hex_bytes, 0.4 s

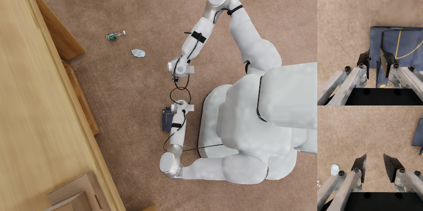R 103 1164 397, -1 99 14, 2 14 -99, 31. L 141 1362 220, 0 99 13, -1 13 -99, 21. Camera 1441, 0 98 18, 100 0 0

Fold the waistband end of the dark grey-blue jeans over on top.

800800800800800800ABF8076966D77FF802801C6E
